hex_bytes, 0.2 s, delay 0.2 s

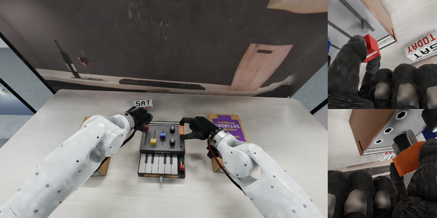R 76 489 314, -85 53 4, -4 1 -100, 40, tips -12 -115 186, -13 -170 185, -4 -125 121, 9 -128 111, 20 -126 100. L -81 485 336, 42 91 -2, 4 0 100, 15, tips 6 127 183, 0 161 181, 1 124 124, 13 124 111, 23 124 101. Camera 613, -1 74 67, 100 1 0

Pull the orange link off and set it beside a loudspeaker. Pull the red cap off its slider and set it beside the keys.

7EC8347C07EDA5C7C4FFF80080080080080080080080080080080080080080080093D63F7D28198817F5FFF800800800800800800800800800800800800800800800
